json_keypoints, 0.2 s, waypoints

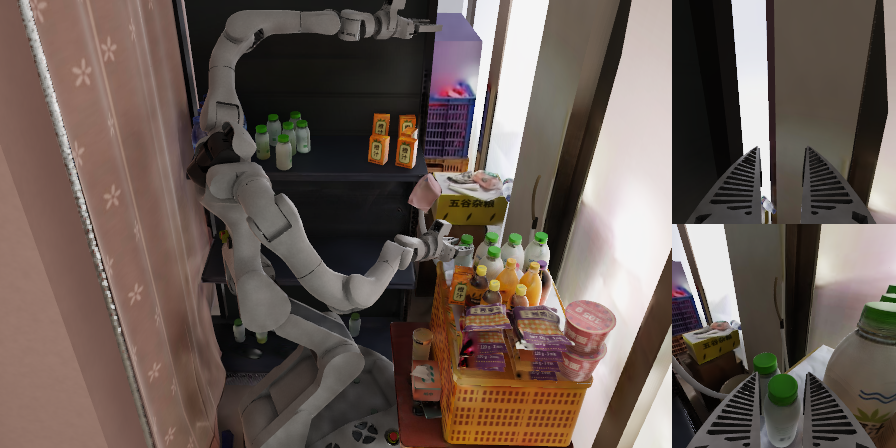R 739 -25 449, 88 28 -39, 31 -95 0, 58. L 782 381 1086, 97 17 -16, 17 -98 0, 58. Camera -281 -1383 1661, 31 77 -56, 93 -37 0
{"right": {"points": [634.2, -59.0, 495.7, 727.1, 12.4, 448.7, 751.4, -62.1, 449.0]}, "left": {"points": [665.0, 360.5, 1104.8, 788.5, 342.4, 1086.0, 775.0, 419.4, 1085.8]}}

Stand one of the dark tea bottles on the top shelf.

{"right": {"points": [579.6, -89.2, 519.0, 672.6, -18.1, 471.3, 696.6, -94.1, 471.3]}, "left": {"points": [665.1, 360.4, 1104.8, 788.6, 342.0, 1086.1, 774.9, 419.8, 1085.8]}}
